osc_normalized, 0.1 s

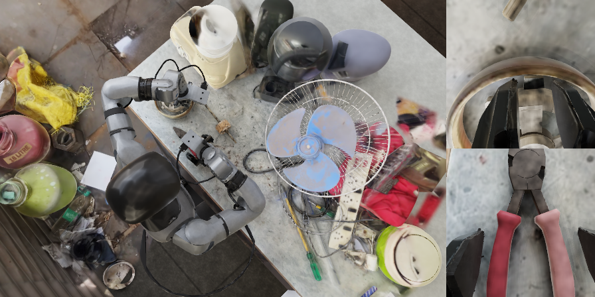R 168 86 19, -8 57 -81, 99 15 0, 73. L 252 223 26, 5 -10 -99, -84 -55 1, 25. Camera 150 -93 938, 9 11 -99, 75 -66 -1

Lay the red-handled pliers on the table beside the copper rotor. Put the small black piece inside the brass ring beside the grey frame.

[0.000, 0.000, 0.000, 0.000, 0.000, 0.000, -0.86, 0.000, 0.000, 0.000, 0.000, 0.000, 0.000, 0.22]
